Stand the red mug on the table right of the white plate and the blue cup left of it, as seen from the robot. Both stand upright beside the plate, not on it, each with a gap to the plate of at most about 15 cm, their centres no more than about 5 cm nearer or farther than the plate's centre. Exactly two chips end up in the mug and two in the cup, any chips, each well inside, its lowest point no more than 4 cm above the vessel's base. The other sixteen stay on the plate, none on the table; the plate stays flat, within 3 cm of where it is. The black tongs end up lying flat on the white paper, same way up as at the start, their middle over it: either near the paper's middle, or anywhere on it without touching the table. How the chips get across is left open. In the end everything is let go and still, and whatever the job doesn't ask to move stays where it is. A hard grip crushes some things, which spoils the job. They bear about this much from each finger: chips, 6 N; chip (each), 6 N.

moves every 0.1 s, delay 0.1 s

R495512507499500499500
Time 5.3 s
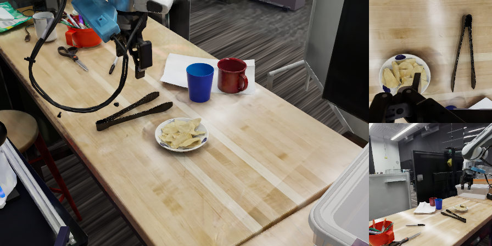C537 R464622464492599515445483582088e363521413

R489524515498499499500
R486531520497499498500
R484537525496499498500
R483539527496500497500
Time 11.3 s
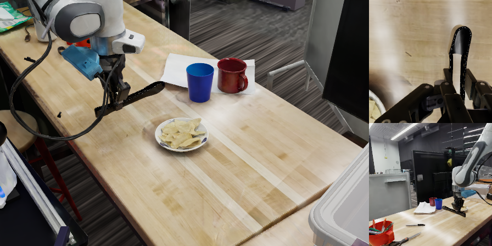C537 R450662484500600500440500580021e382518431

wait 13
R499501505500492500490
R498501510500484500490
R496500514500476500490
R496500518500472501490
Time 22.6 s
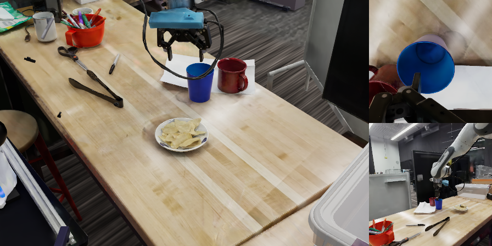C537 R497648518509600500404509525088e407527456

R503509502497502501500
R502507502
R501504502
hold
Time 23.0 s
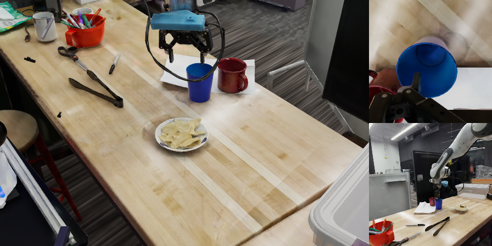C537 R498650518508600498404508527088e408528458

R499498500
R499497499
R499497498
R498498498
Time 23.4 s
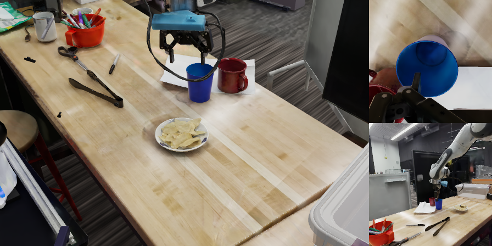C537 R498650519508600497404508527088e409529459

R498498498
R498498499
R498498499
R498498499
R498498499
R498499498
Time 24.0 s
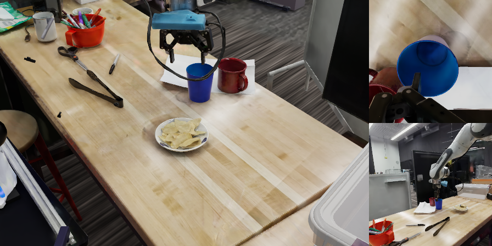C537 R498650519508600497404509527088e409529459

R498500498
R498501498
R498501498
hold
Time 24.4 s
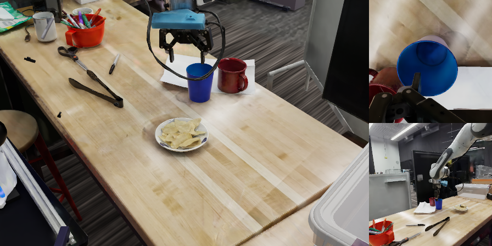C537 R498650519508600497404509527088e408529458

hold
hold
hold
hold
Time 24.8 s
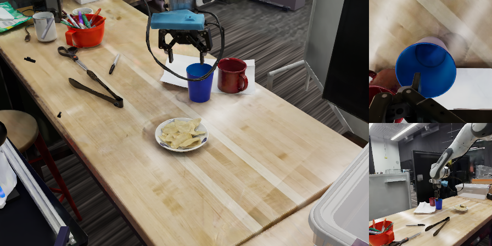C537 R498650518508600497404508527088e408528458

R501514500501500500460
R501526499501500500460
R502526500501500500460
R504521503501500499460
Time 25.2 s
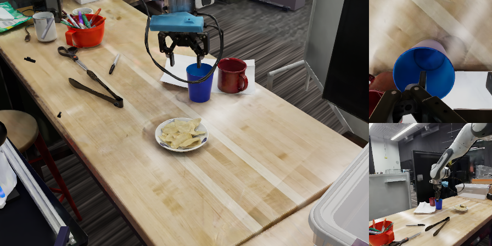C537 R497652517507600496404508527071e408529458

R506514505501500499460
R506509507502500499460
R507506507502500499460
R507506506502500499461
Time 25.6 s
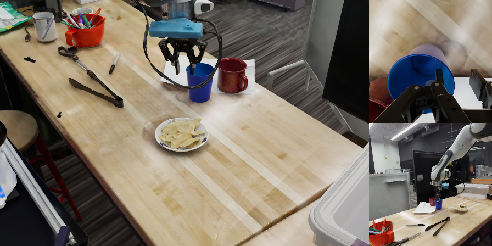C537 R496655516507600496404508527035e409529459

R506506505501500499470
R504505504501500500479
R503503504501500500488
R502501503
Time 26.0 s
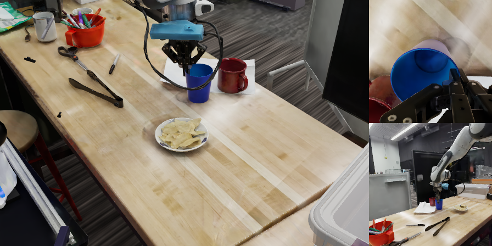C537 R497656517508600497404509527004e410530460

R502501502
R501489502
R501476501
R500464500
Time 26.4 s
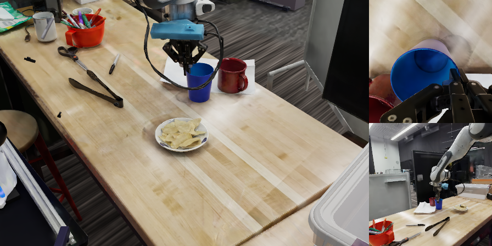C537 R498656518509600498404509528004e410530460

R497455498
R494461495
R492470493
R491482492
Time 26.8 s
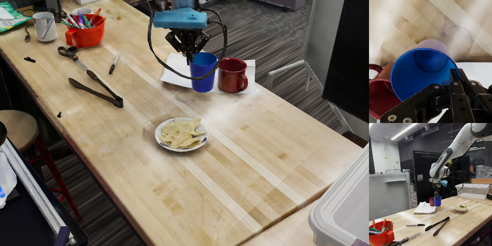C537 R500648520510600499405509528004e409529458

R491489492497499502497
R491492492497499502497
R492492492497499502497
R493491493
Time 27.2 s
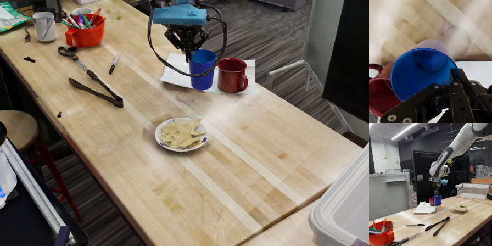C537 R499646519508600499405508528004e408528457

R496492495
R497494497
R498498498
hold
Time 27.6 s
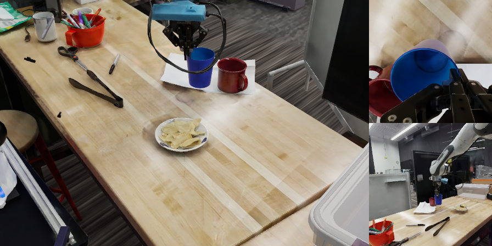C537 R498643518508600498404508528004e407527456

R499503499
R500503499
R500503499
R501502499
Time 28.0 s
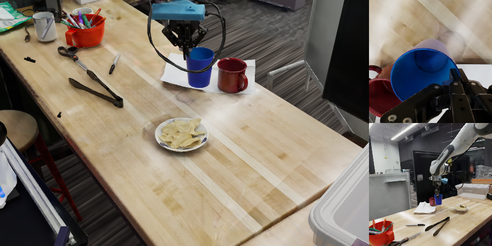C537 R498643518508600497404508527004e406527456

hold
hold
R502500501
R501500501
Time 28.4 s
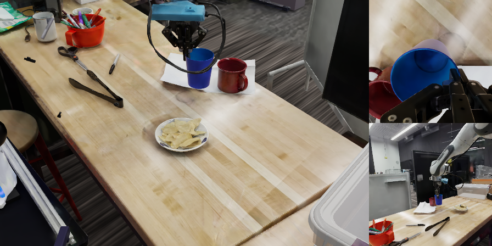C537 R498644518507600497404508527004e406527456

R501500502
R501500502
R502500501
R502500501
R502500501
R502500501
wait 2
R494495498500508500497
R488488495500517500497
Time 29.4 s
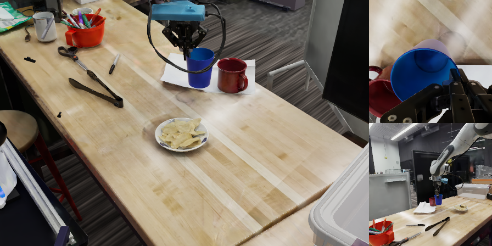C537 R498644518508600497404508528004e406527456

R482484492500523500497
R476482488500526500497
R470482483500528501497
R467484480499529502497
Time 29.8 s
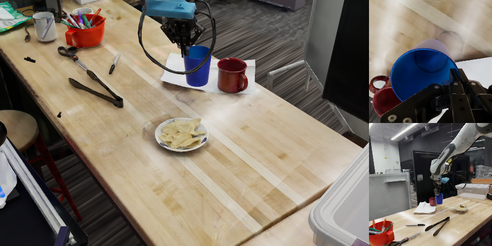C537 R496641517509600497412509547004e404525454

R464486476499529502497
R462489474499529502497
R460491472499529502497
R459493471499529502497
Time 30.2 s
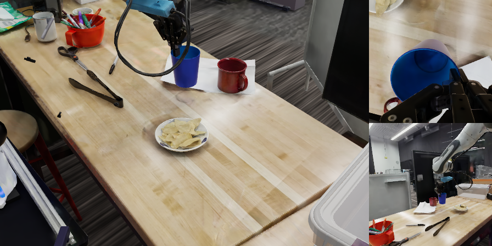C537 R489638513508600495429509570004e399522448

R462496472499529502497
R464498473499529502497
R469502476499529502497
R473505478498529502497
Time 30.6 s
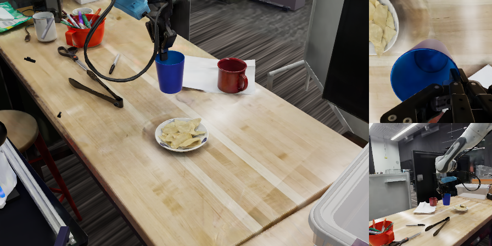C537 R480638507506600494452508587004e395520442

R475516479498523502497
R477524480498517502497
R481525483499511501497
R488525488500507500497
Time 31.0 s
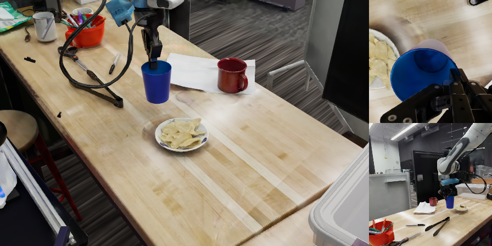C537 R474643502502600492471509595004e393520440

R494522491500504500497
R498520494
R500518496
R501515497
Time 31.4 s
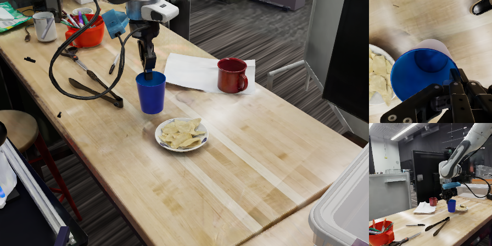C537 R471650500502600492474508596004e394520441

R501513497
R502512498
R502511498
R502512498
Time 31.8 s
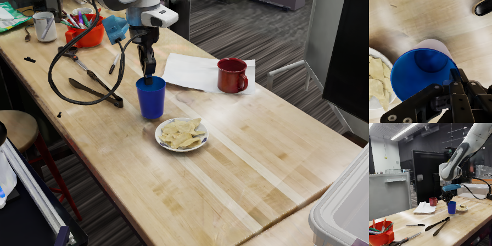C537 R471653500502600492474508596004e395520443

R502511497
R501509497
R501506497
R501503498
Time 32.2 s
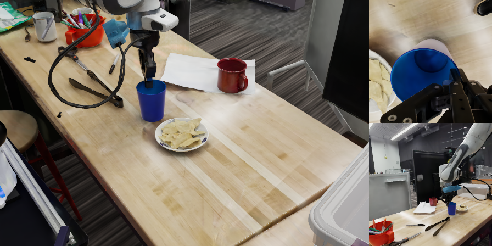C537 R471656500502600491474509596004e396521444

R501502498
R501502498
R501502498
hold
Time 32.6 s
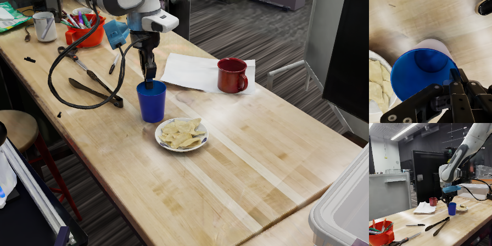C537 R471656499502600491475509596004e396521444

hold
R499501502
R498501502
R498501502
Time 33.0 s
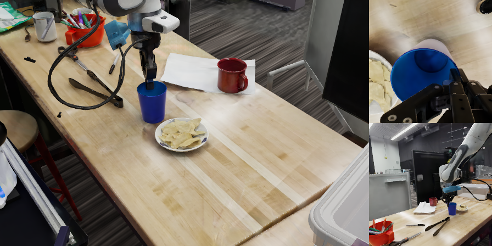C537 R472656499502600491475509597004e396521444

R499501502
hold
hold
hold
R500501500500500500540
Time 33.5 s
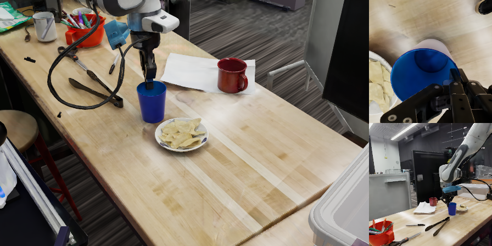C537 R471656499502600491476509597004e396521444

R500501500500500500540
R500501500500500500540
R501499500500500499540
R502497500500500499540
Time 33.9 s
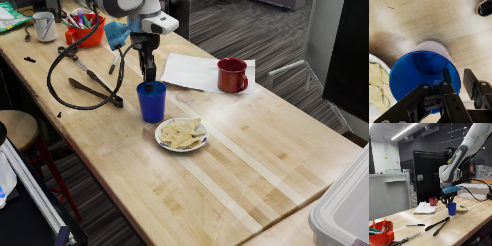C537 R471657499501600491476509597028e397521445

R502496500500500499540
R501496500500500499540
R501496500500500499539
R501497499500500499530
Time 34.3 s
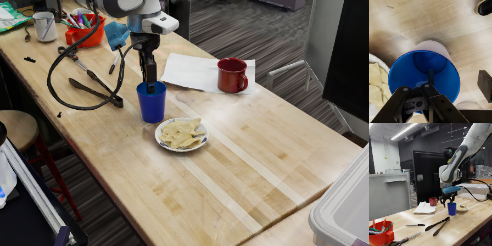C537 R471657499501600491476509597062e397521445

R501497499500500500522
R500497499500500500513
R500498498
R500498498
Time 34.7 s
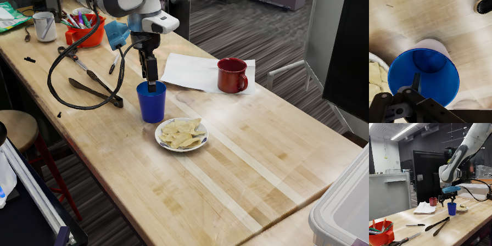C537 R471657500502600492476508597088e397521445

R499499498
R499500497
R499500497
R499500497
R499500497
R499500498
R498500498
R498500498
R502478501
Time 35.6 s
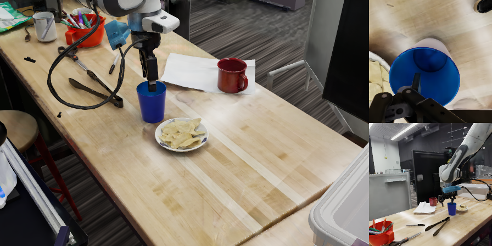C537 R472656499502600492476508597088e396521444

R507456505
R520454514
R531461523500499499500
R538476529
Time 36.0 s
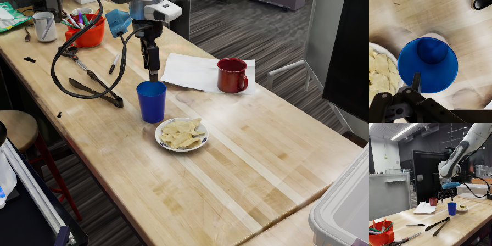C537 R474647500502600491477509597088e394520442

R530492524
R532505527
R536513530498498502500
R541515535498498502500
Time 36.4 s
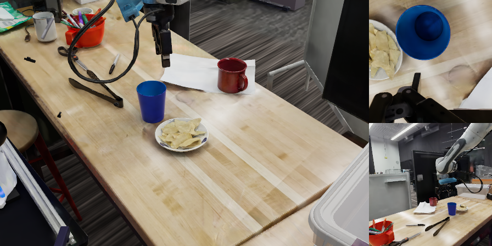C537 R482641505504600491478510597088e397521444

R534514531499498503500
R536515533499498503500
R539515534499498503500
R543514537500498503500
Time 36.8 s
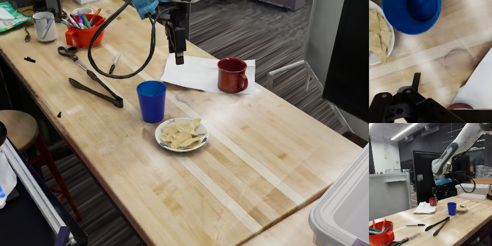C537 R491642511505599489478512597088e403525453

R535513532500498503500
R536516534500497503500
R537517535500497503500
R541518539500497503500
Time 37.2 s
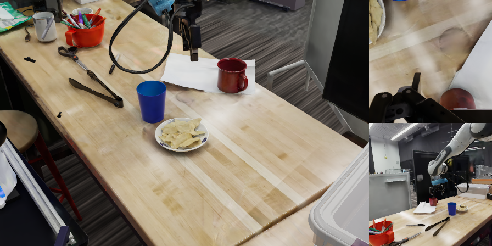C537 R501643517505599487478513597088e410530460

R533518534501498503500
R535520536501498503500
R536522537501497503500
R538522539501497503500
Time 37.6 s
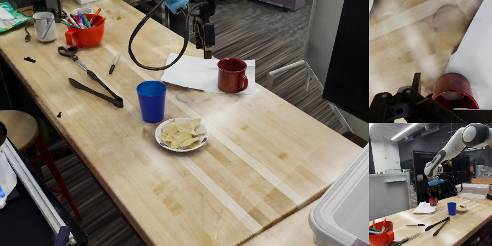C537 R511645523505599486479515597088e416537467

R532521535501497503500
R529522534501497503500
R526522531502497503500
R523520530502497503500
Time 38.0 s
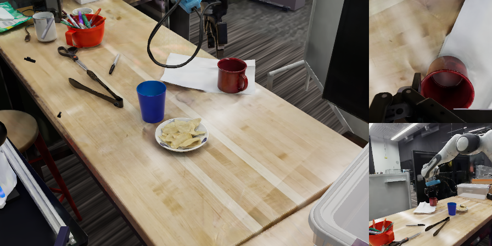C537 R520647529505599485479516596088e423545473

R520520528502497503500
R517519525502497503500
R513518524502497503500
R511517522503497503500
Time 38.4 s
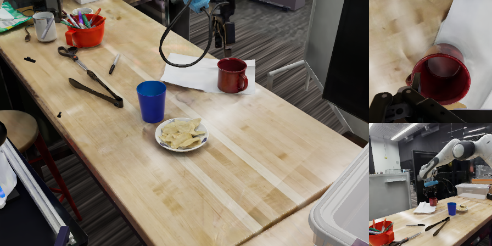C537 R525649533506599484479517596088e427551476

R509517521503497504500
R509517521503497504500
R508517520503497504500
R506517519503496503500
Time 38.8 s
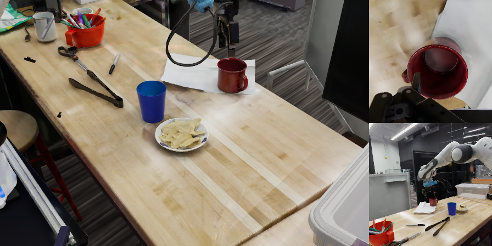C537 R528650535505599484479517596088e429555478

R503516518503496503500
R501516516503497503500
R499515515503497504500
R499514514503497504500
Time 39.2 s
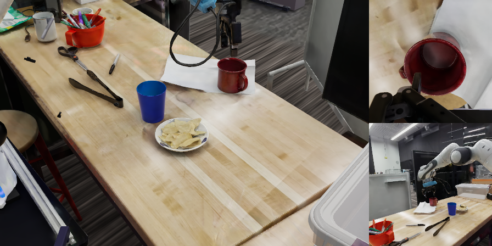C537 R530650536506598484479517596088e430558478

R498514514503497504500
R500513511502497502500
R500510508
R501505504
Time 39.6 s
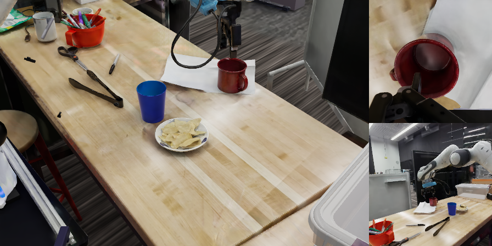C537 R529653538503599486476515596088e431560479

R501500502
R501497500
R500497499
R499498499
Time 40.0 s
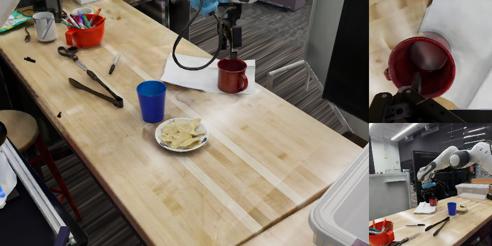C537 R530654540503599486475514596088e432562480

R498499499
R498499499
R498499499
R498499499
R498499499
R498499499
R498499499
R498499499
R498499499
R498499499
R498500499
R498500499
R498500499
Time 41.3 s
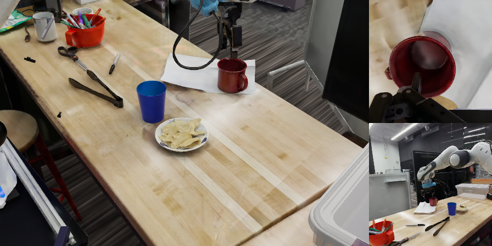C537 R530654539503599486476514596088e432562480

hold
hold
R500513498500500500460
R500526497500500500460
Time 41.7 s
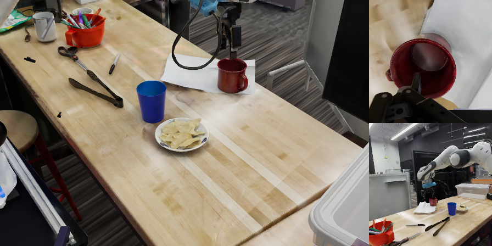C537 R529654539503599486476514596087e432561479

R501525497500500500460
R503519500501500499460
R505511502501500498460
R507506504502500498460
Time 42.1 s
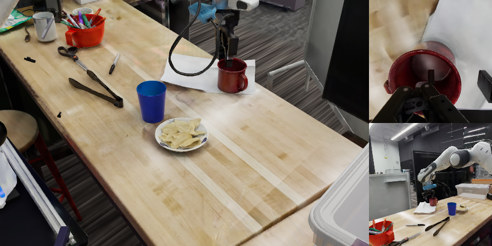C537 R527659537501599485475515596053e432561479

R507505504501500498460
R507504504501500498461
R506504504501500499470
R505504503501500499479
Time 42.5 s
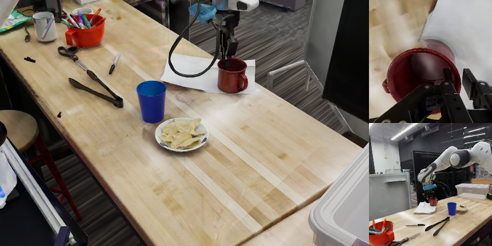C537 R528659538502599486475514596017e432561479

R504504502500500499488
R503504502500500500492
R503504502500500500492
R503491502500500500492
